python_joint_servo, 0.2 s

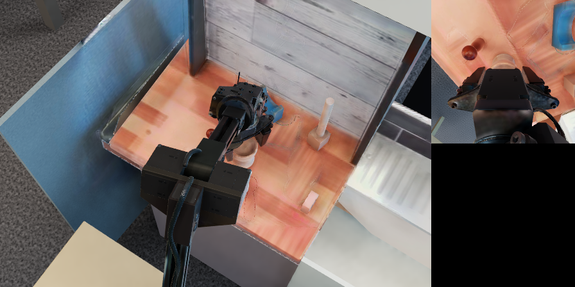R joints 17 28 12 1 49 -46, 337 102 54, 1 0 -100, 88 -48 0, 52. Camera -17 -84 897, 36 24 -90, 56 -83 0
arm.servo_j([0.295, 0.490, 0.213, 0.022, 0.858, -0.795])
arm.gripper.move(0.052)

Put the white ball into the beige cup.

arm.servo_j([0.298, 0.489, 0.214, 0.016, 0.862, -0.791])
arm.gripper.move(0.053)
